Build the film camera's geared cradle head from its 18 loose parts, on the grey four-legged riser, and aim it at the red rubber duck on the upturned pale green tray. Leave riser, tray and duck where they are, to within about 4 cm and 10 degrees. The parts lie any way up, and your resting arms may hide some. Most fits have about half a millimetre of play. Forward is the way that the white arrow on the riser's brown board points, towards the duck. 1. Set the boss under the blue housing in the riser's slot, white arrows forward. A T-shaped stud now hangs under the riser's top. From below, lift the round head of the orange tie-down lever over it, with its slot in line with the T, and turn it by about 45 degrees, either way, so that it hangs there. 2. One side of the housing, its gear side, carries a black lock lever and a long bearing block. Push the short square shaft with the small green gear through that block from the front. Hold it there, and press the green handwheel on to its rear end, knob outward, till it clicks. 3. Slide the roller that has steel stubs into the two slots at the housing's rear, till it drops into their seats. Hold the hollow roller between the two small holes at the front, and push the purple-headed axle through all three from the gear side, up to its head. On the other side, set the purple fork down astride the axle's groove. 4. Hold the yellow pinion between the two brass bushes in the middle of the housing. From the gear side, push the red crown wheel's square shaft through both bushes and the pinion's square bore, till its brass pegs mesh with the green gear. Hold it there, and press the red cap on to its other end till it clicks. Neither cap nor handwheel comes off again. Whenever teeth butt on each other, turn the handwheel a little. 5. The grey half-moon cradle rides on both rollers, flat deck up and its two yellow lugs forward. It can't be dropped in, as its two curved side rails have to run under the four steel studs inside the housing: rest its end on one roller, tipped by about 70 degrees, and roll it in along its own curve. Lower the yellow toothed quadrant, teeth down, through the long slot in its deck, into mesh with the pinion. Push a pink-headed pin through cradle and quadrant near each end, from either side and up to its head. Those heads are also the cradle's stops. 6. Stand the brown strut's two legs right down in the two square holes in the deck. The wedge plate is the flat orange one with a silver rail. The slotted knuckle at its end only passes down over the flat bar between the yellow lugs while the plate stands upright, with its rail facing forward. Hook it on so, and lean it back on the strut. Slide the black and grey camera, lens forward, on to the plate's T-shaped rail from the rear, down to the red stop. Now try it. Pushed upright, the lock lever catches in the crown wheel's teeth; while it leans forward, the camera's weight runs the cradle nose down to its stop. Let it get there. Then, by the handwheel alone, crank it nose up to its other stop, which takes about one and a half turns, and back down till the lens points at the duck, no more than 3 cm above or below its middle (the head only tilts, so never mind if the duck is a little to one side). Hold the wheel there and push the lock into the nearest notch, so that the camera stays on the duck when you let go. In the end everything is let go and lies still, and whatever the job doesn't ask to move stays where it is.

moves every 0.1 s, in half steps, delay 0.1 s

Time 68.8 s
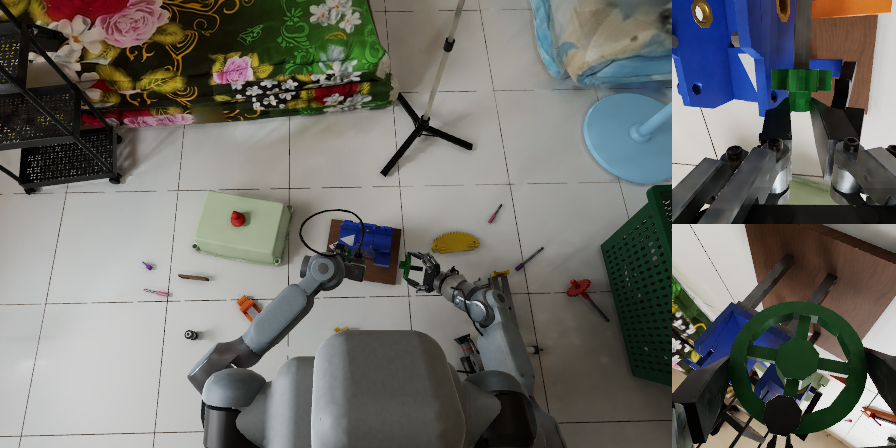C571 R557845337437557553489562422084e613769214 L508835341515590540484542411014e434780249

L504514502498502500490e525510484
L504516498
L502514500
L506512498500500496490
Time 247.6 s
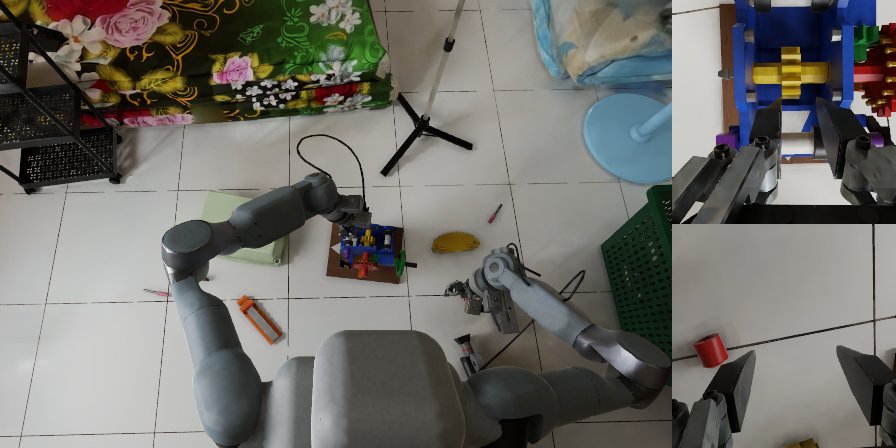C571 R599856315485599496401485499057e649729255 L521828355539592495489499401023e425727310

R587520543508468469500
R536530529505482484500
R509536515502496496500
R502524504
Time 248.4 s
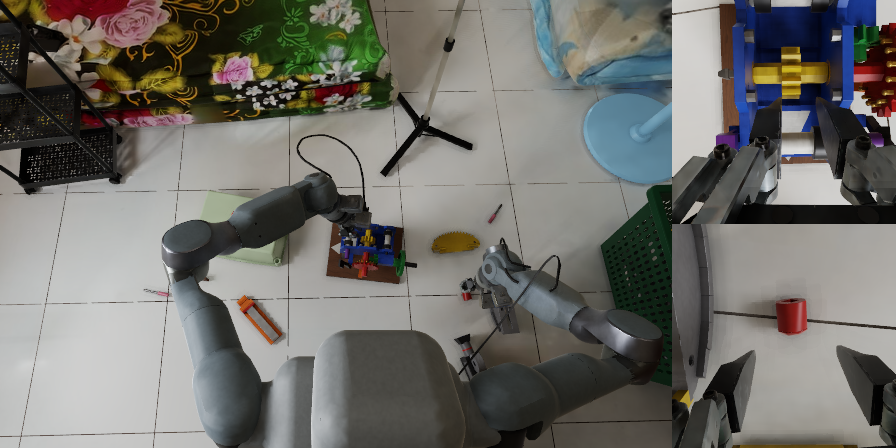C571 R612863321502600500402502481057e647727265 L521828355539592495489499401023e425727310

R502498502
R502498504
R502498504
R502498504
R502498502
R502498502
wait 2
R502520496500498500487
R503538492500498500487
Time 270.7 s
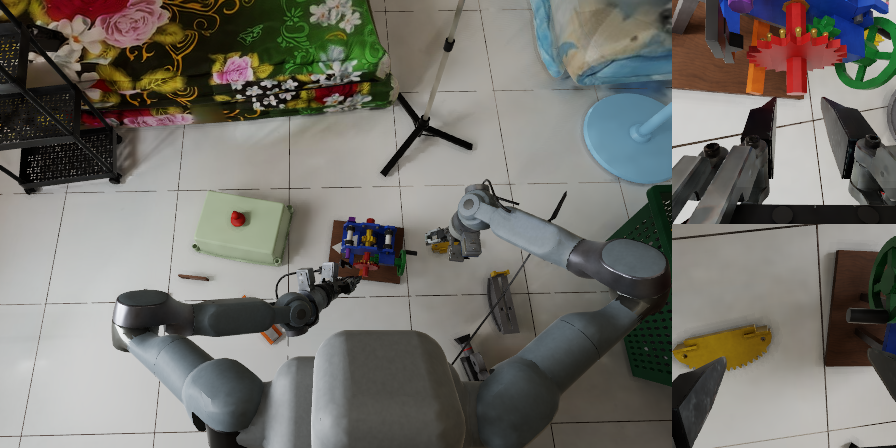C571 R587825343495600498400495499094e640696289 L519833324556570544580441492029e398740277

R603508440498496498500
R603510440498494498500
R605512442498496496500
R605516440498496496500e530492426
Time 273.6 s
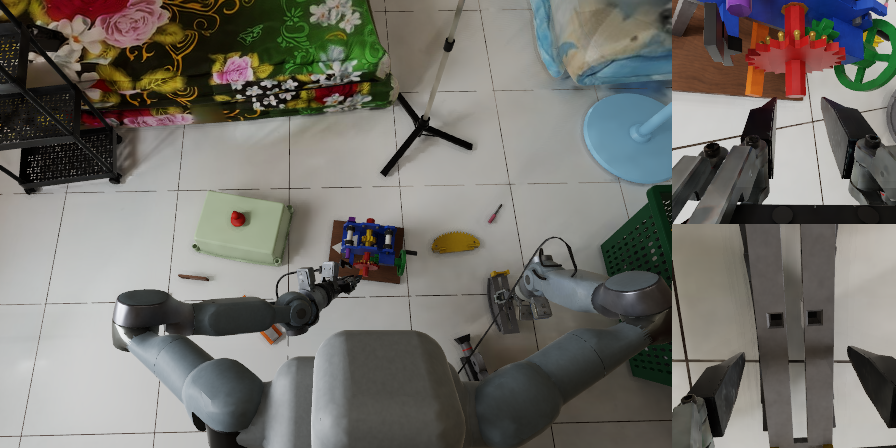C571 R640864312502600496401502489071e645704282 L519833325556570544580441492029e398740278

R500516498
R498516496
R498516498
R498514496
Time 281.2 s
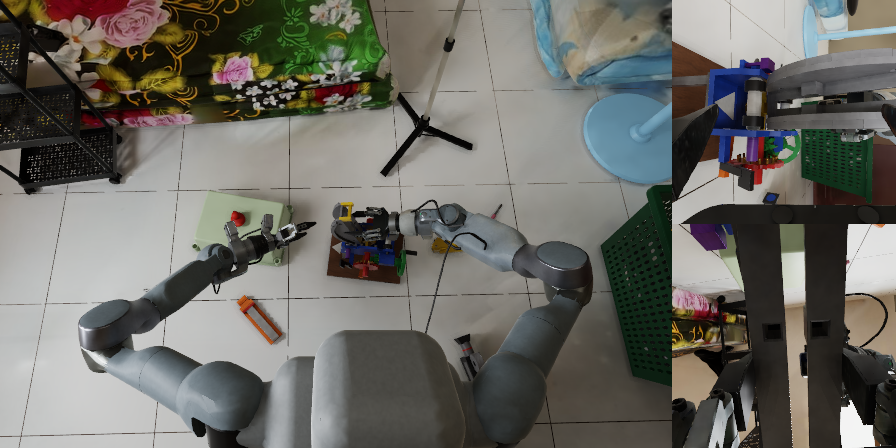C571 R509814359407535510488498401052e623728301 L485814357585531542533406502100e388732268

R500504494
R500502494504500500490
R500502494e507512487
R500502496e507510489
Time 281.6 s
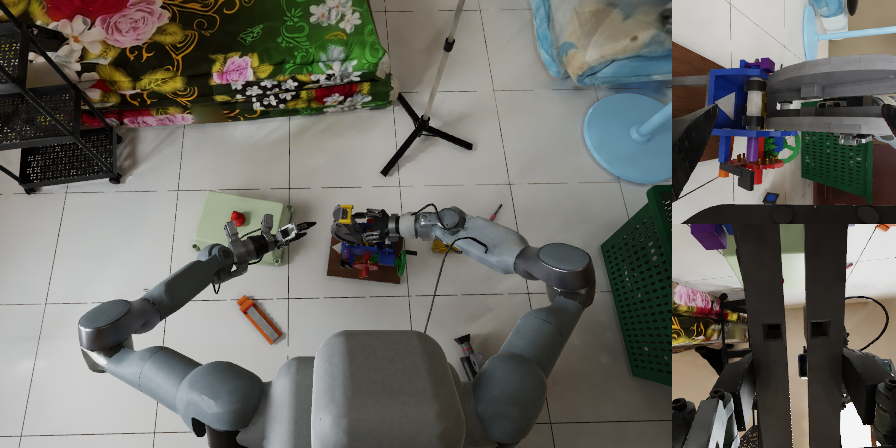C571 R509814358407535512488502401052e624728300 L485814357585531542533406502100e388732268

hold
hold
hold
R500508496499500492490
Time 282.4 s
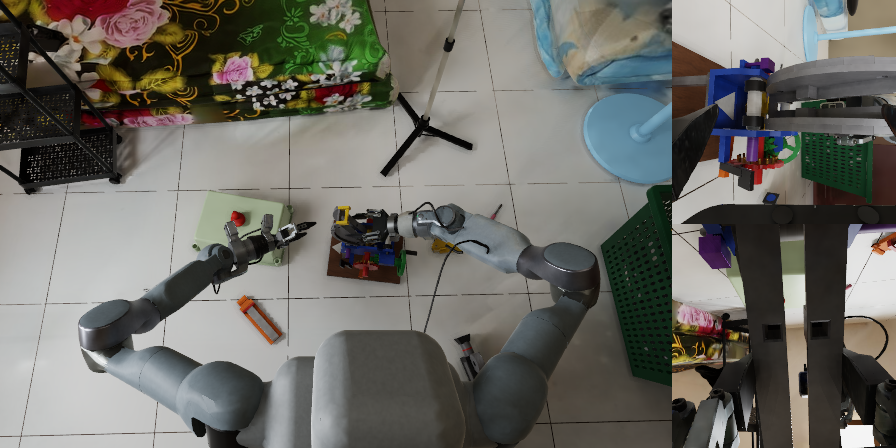C571 R510817358412546511488502401052e625725300 L485814357585531542533406502100e388732268

R504508496499498488490
R508510499499500486490
R506510498499500486490
R506508498499500488490
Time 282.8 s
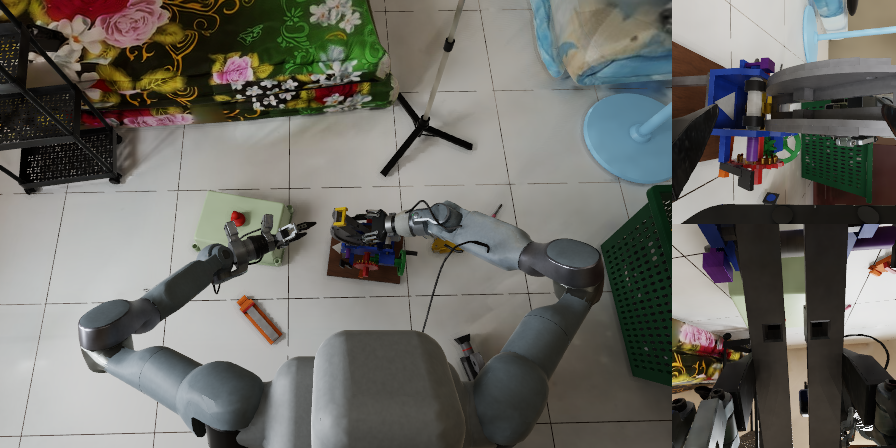C571 R511819357417554511488502401052e625722301 L485814357585531542533406502100e388732268

R502504500
hold
hold
hold
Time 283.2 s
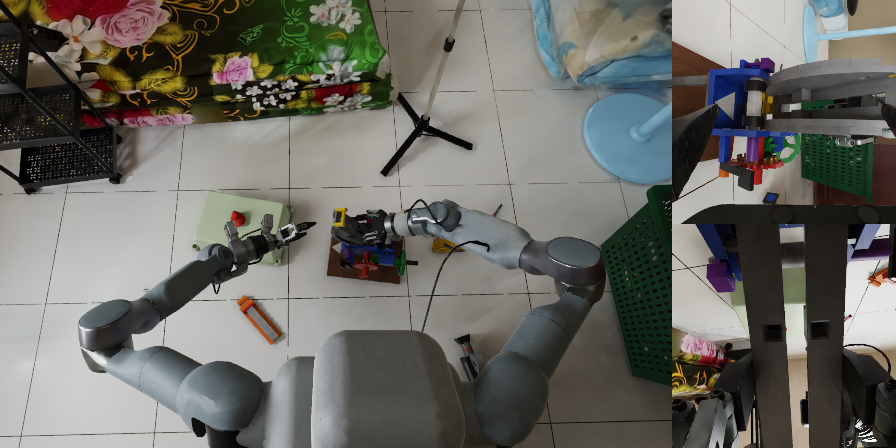C571 R512819357419557511488502401052e625721301 L485814357585531542533406502100e388732268

hold
hold
hold
hold
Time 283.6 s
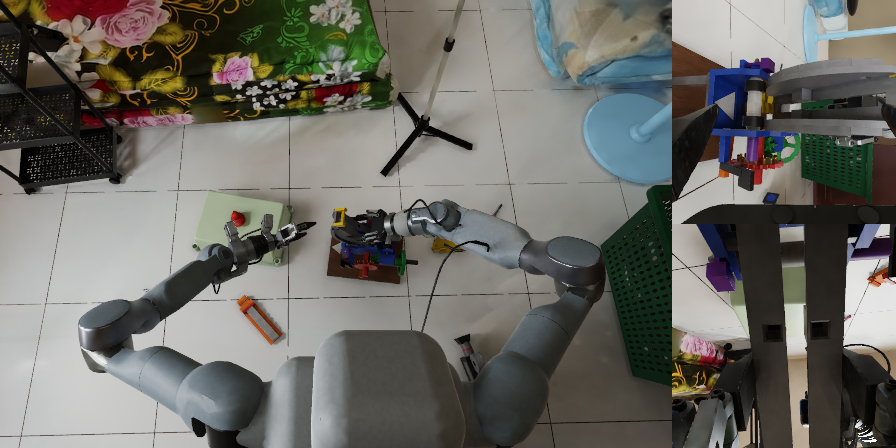C571 R512819357419558511488502401052e625721302 L485814357585531542533406502100e388732268

hold
hold
hold
R506508498499500490490
R512516499498500480490
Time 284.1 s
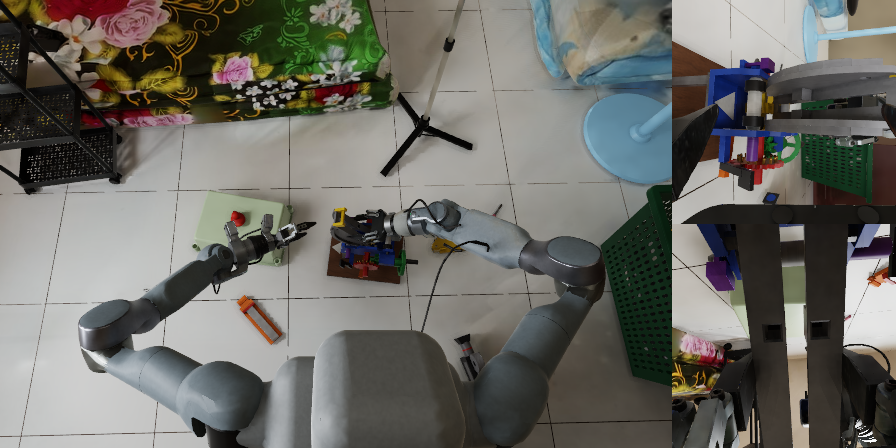C571 R512820357420559511488502401052e625720302 L485814357585531542533406502100e388732268

R514518499498500474490
R514518497497500468490
R516518497497500466490
R514514497497498468490
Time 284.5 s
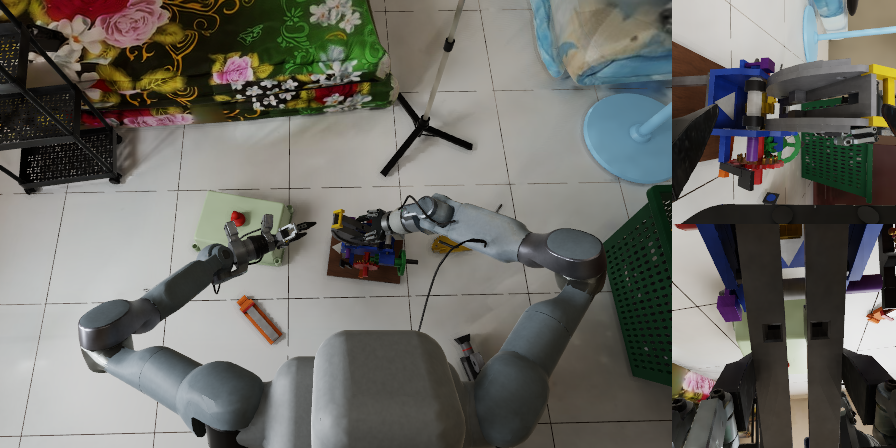C571 R515823357434574509488502401052e623715305 L485814357585531542533406502100e388732268

R516514497497498468490
R516512497497498466490
R518512497497500466490
R522512498497500468490
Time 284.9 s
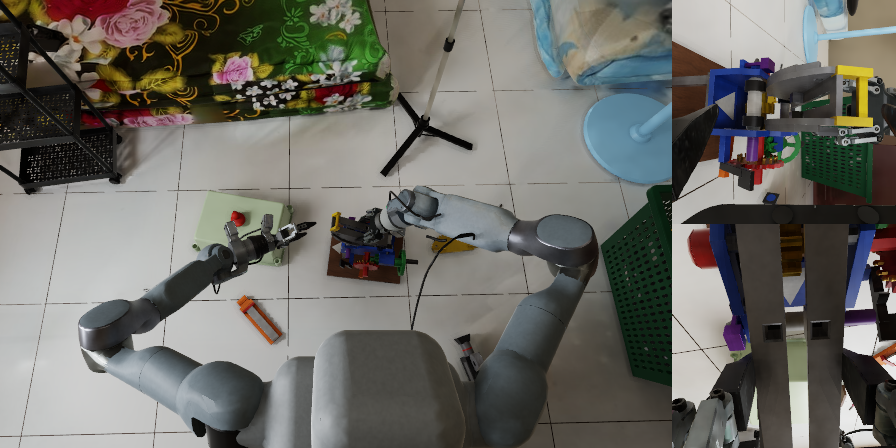C571 R519826357454589507489502401052e616710311 L485814357585531542533406502100e388732268

R522510496497500468490
R524510496497500468490
R514506497497500482490
R512504499497500484490e458464523
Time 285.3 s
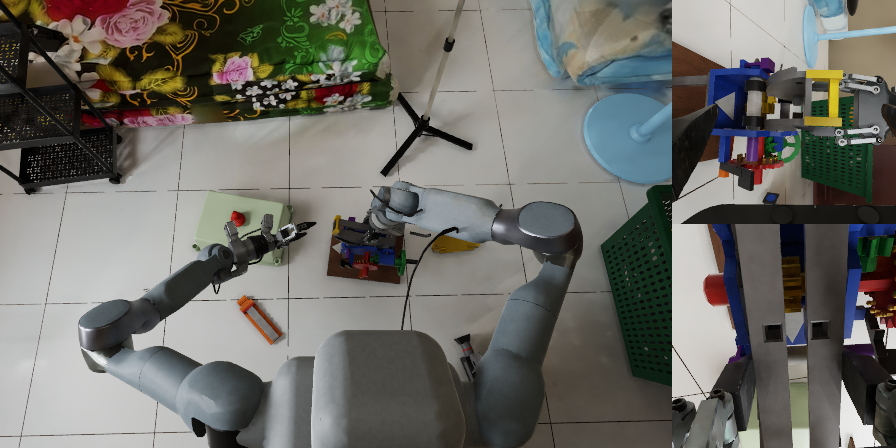C571 R523828356475597505490502401052e607705317 L485814357585531542533406502100e388732268

R518506497498500480490e444456528
R518504497498498478490
R520506498498500478490
R518504499498502480490
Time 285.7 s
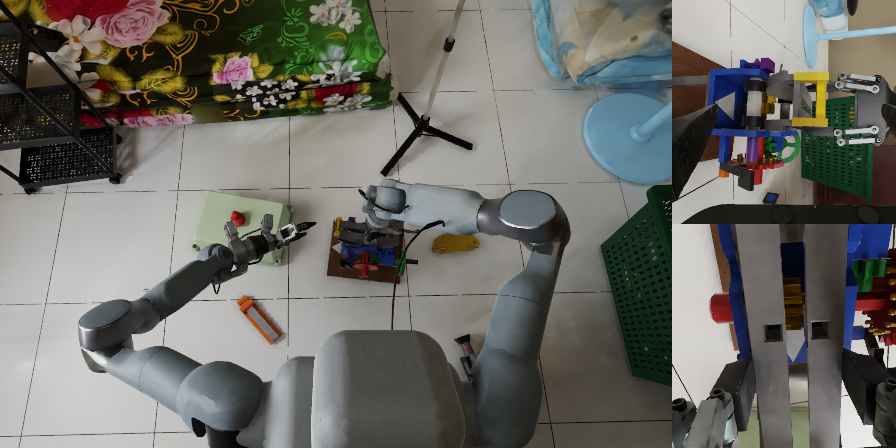C571 R526828356489599504490502400052e598699321 L485814357585531542533406502100e388732268

R514502499497502484490e442462518
R512502499497500488490e441454515
R510502501499498492490
R508502501
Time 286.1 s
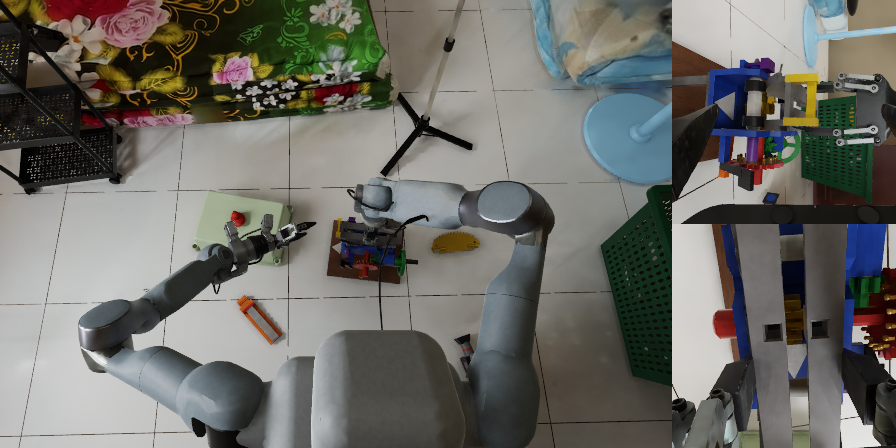C571 R527829356499600502491502400052e589693324 L485814357585531542533406502100e388732268

R506502500
R504502500
R504502500
R504502500
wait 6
R502502498500500500514
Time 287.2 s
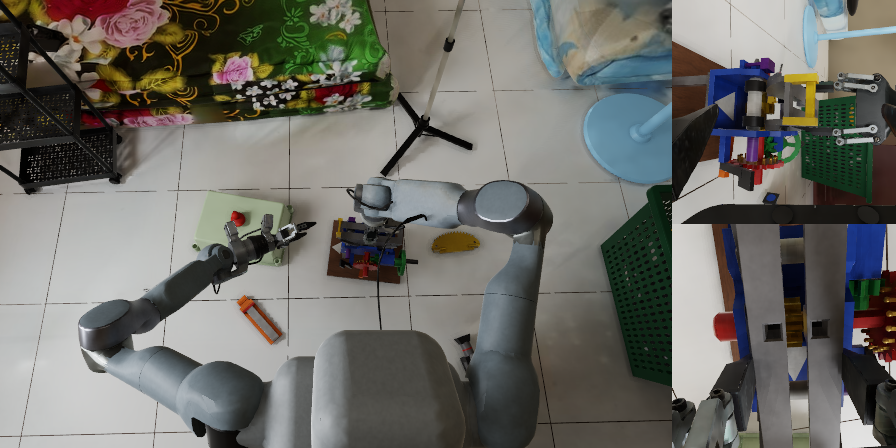C571 R528829356500600502490502400052e588693324 L485814357585531542533406502100e388732268

R502500498500500500514
R500500500500500500511
R492496499
R492496499
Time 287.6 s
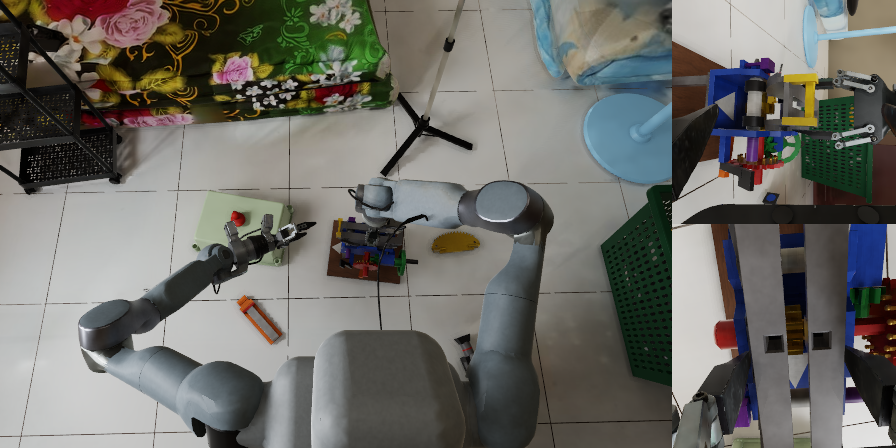C571 R529829356501600502490502401064e588693324 L485814357585531542533406502100e388732268

R490496499
R490496499
R490496499
R490496499
R490496499
R492496499
R494498500
hold
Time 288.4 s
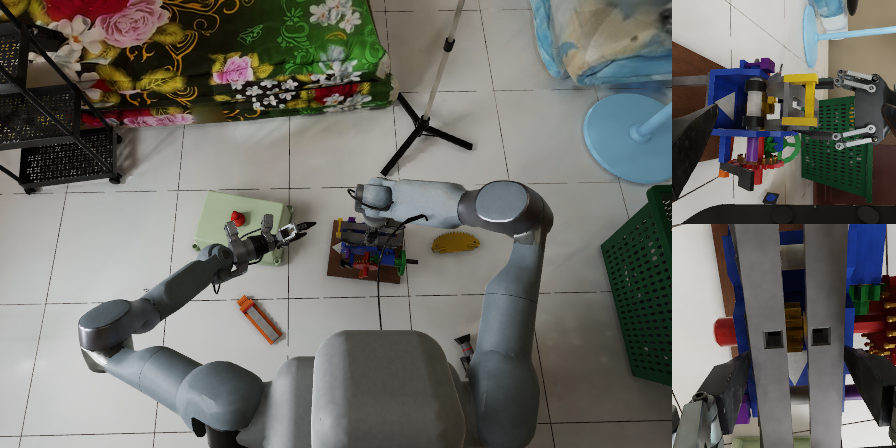C571 R529829356500600502490502401064e588693324 L485814357585531542533406502100e388732268

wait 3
R498494500
R500492500
R500482500
R502474500e482454499
R502458502e478436498
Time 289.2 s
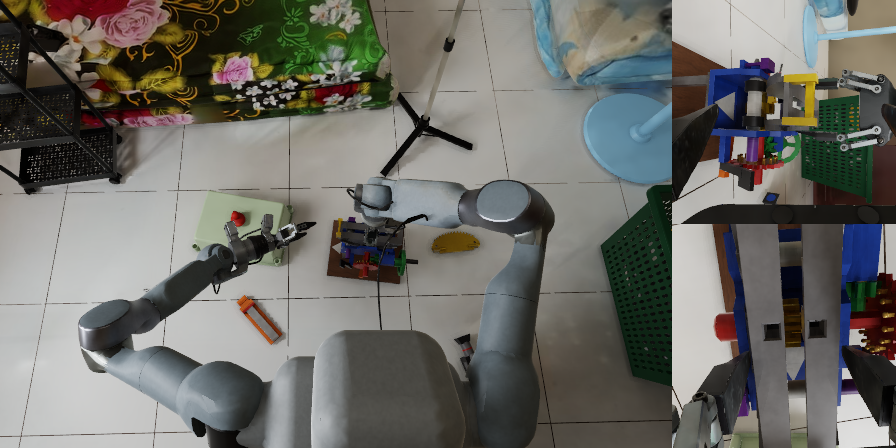C571 R528827355500600501490501400064e588690324 L485814357585531542533406502100e388732268

R508448507
R514428505502508498528
R518412501502516498528
R533428511506538498520e520428477
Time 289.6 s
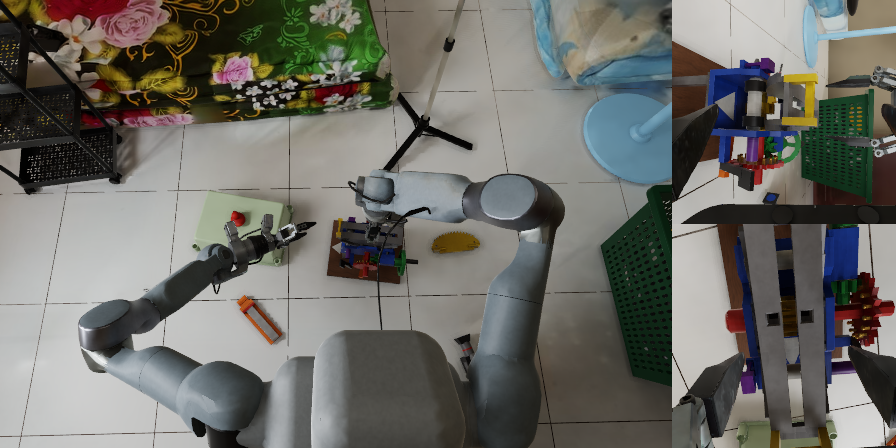C571 R530815355501600502486502401079e587679322 L485814357585531542533406502100e388732268

R547454512508558499506e504428478
R573482514511566493500
R573494514511568493500
R570506505506570494500e509480491
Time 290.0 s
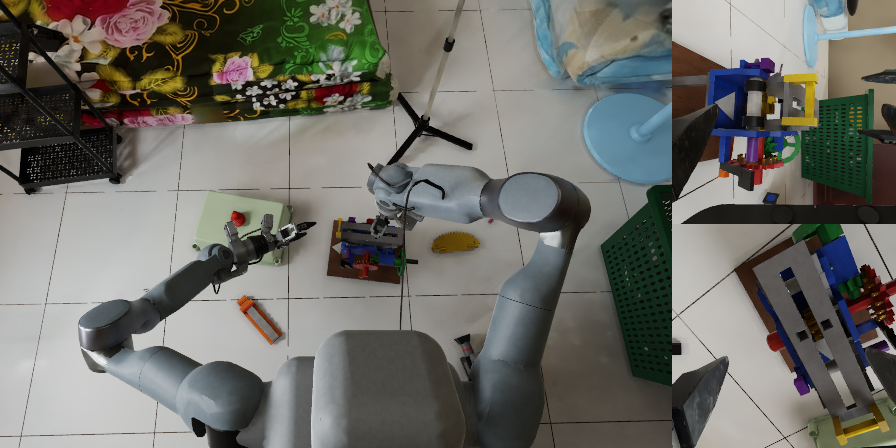C571 R541807359506600508440509420091e591668318 L485814357585531542533406502100e388732268

R565510509508570497500e492476493
R575512516511570493500
R575518512509572493500
R571522510508572495500
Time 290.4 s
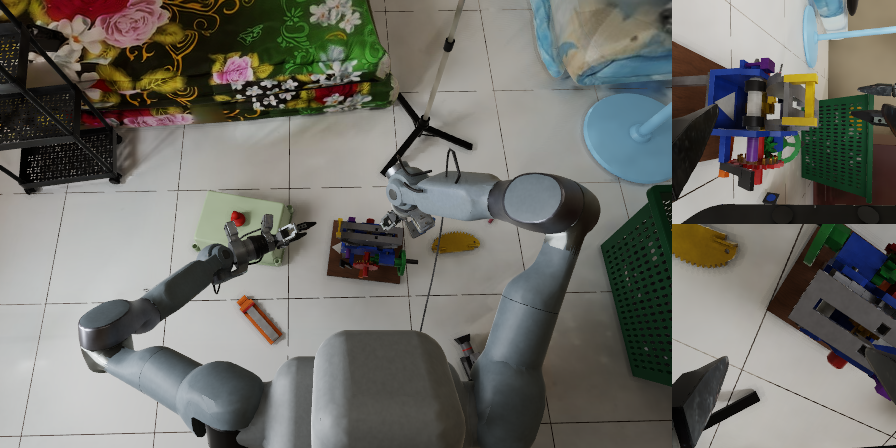C571 R552809360512599509411514456091e592667317 L485814357585531542533406502100e388732268

R571526512508570495500
R571532510508572495500e536538501
R569534511508572497500e540546501
R566538507508572499500
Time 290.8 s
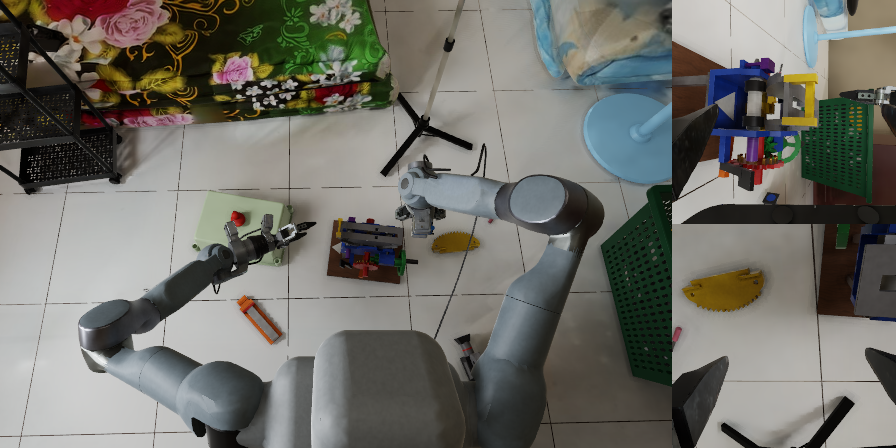C571 R568815363520598506403519516091e597673318 L485814357585531542533406502100e388732268

R567538511508572497500
R567544511508572495500
R567546513508572495500
R567552509508572497500
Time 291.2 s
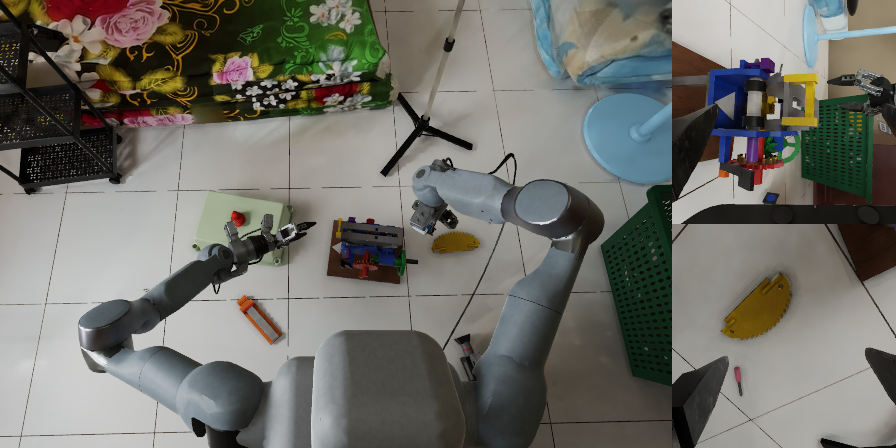C571 R580822365525597502421519559091e602681318 L485814357585531542533406502100e388732268

R571556512508574497500e530570496
R571568510508574497500e526582496
R567578509508574497500
R556588506506556496500
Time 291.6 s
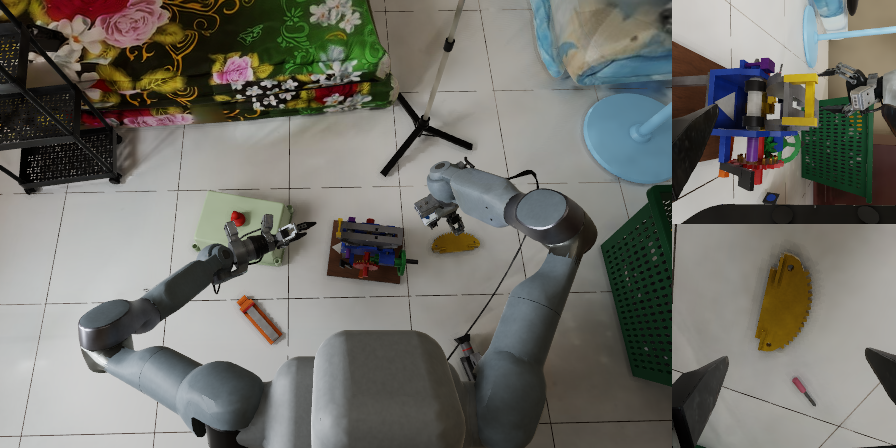C571 R593834367526596494463516592091e606695318 L485814357585531542533406502100e388732268

R546592508506540496500
R528574500502522498500
R516554497500508500500
R508528501
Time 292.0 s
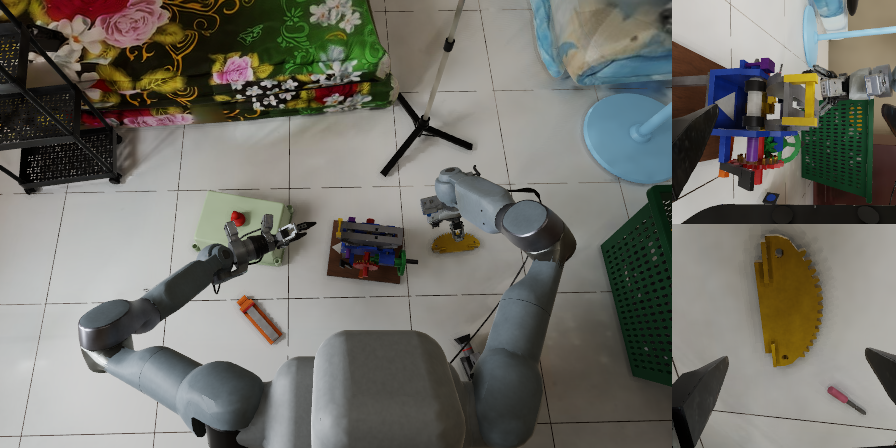C571 R601851368526596491487513598091e604710318 L485814357585531542533406502100e388732268

R502510498
hold
hold
R504526498
R508550497
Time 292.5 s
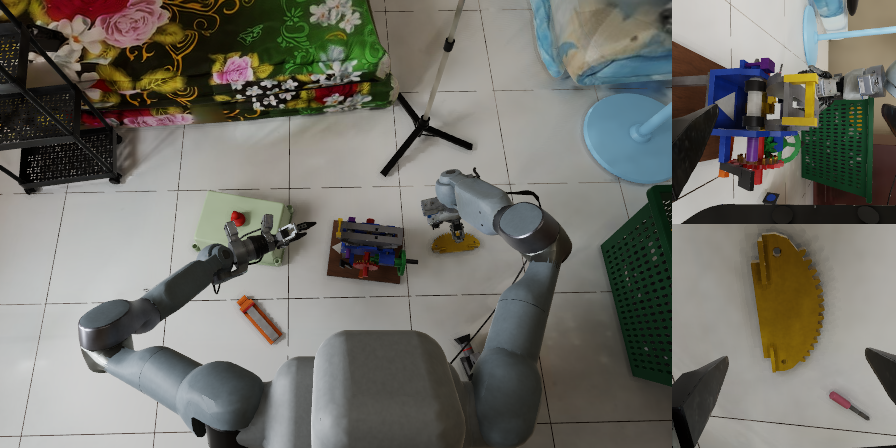C571 R602853369525596491487513598091e603714317 L485814357585531542533406502100e388732268

R513568489
R515570491
R511546493
R510538495
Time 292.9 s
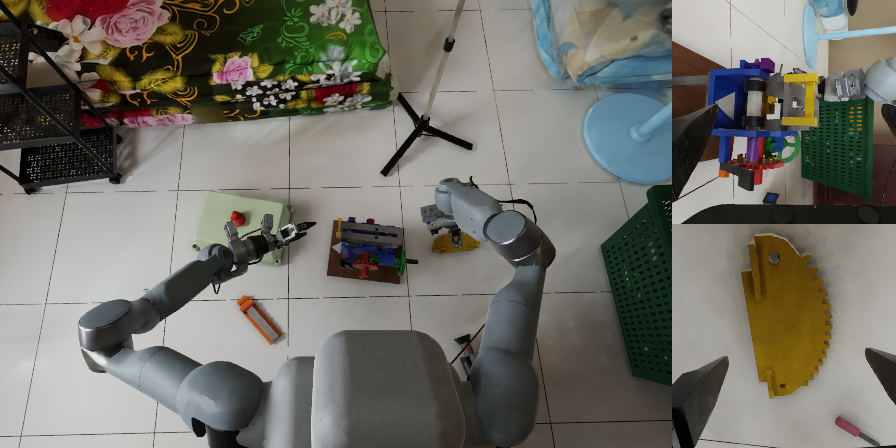C571 R603864367525596490487513598091e600722317 L485814357585531542533406502100e388732268

R508538499
R506536494
R508530497
R508524501
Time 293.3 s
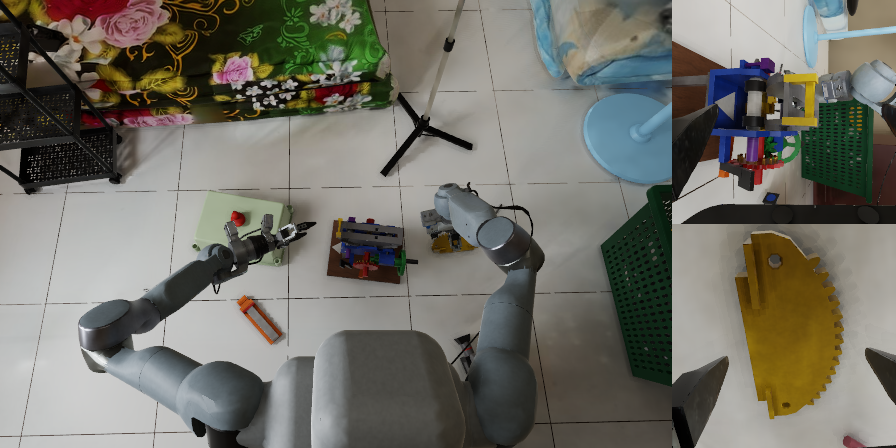C571 R605871366525596490487513598091e597729315 L485814357585531542533406502100e388732268

R508522499
R506516498
R504514498
R504514498
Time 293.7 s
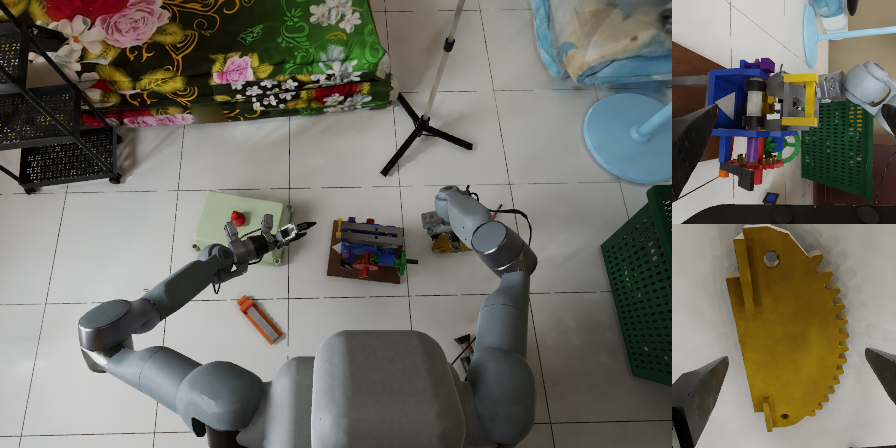C571 R606875366526596490487513598091e595733314 L485814357585531542533406502100e388732268

R504514496
R504512498
R502510498
R502506498500502500469
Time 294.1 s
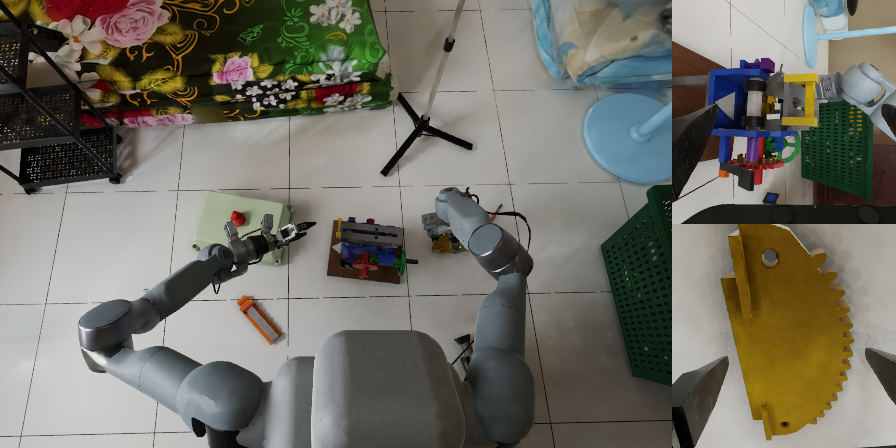C571 R606877366526596491487513598091e594735314 L485814357585531542533406502100e388732268

R502504498500502500469
R500502500500500500477
R500502498500500500487
R500502498500500500487
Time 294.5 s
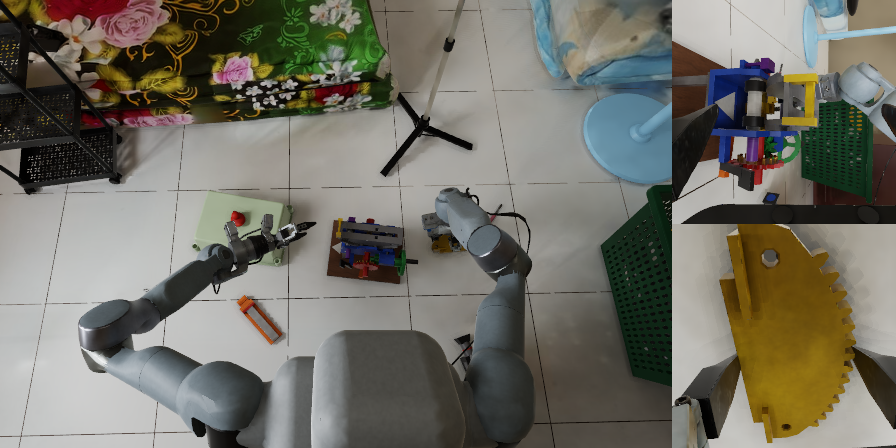C571 R607877366526596491488513598074e594736314 L485814357585531542533406502100e388732268

R500502498500500500487
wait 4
R500484498 L513500485514504499460
R500466498 L527500468528508500460
R496424500500504504490 L549508440542516501470
R492392499504508506490 L562504425554520500489
